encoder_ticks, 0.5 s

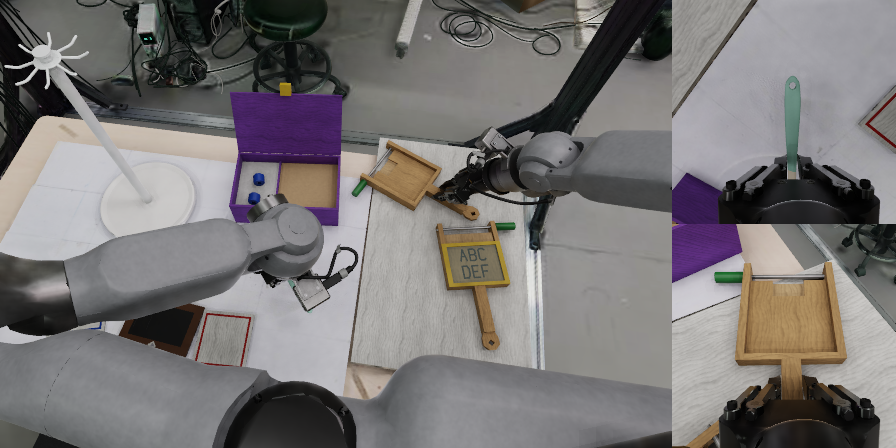R joints 32 68 -103 79 91 -17 -10, 565 24 16, 24 48 -85, 90 -44 0, 22. L joints 154 9 -95 -133 31 11 69, 302 314 65, 19 14 -97, -66 75 -2, 11. Camera 6 173 872, 46 7 -88, 15 -99 0
2416,2822,877,2950,3088,1854,1939,22,3796,2154,971,535,2398,2176,2835,11

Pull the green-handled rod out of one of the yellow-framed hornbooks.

2416,2822,877,2950,3088,1854,1939,0,3773,2279,1086,525,2505,2237,2802,0
